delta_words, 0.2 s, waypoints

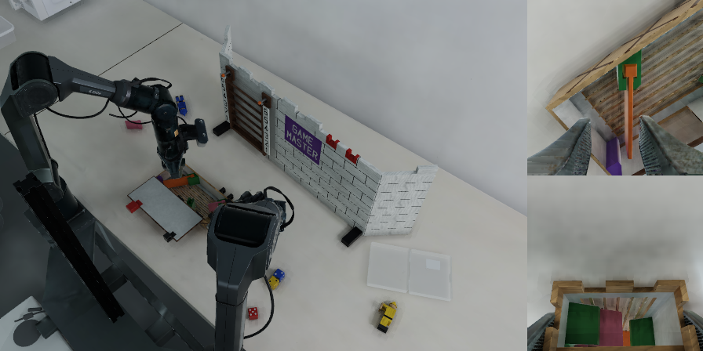R -105 979 624, -51 73 46, -67 0 -74, 84. L -231 949 752, 0 100 -2, 23 -2 -97, 35. Camera 1010, -1 79 61, 100 1 0

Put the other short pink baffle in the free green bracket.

R right 0 tipaway 0 close 41 L left 28 up 16 away 67 tipaway 1 cw 4 open 3
